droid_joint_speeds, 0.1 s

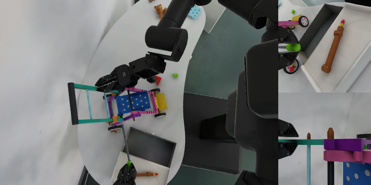R joints -64 -45 75 -123 86 -23 58, 520 9 266, 80 35 -49, -40 92 0, 12. L joints 39 150 -19 -111 -83 21 41, 342 284 168, -5 -57 -82, 86 39 -32, 18. Camera 329 160 963, 5 -23 -97, -98 -21 0

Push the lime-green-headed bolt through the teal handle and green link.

[0.00, 0.02, 0.01, 0.02, 0.01, 0.00, 0.00, 1.00, 0.00, 0.00, 0.00, 0.00, 0.00, 0.00, 0.00, 1.00]
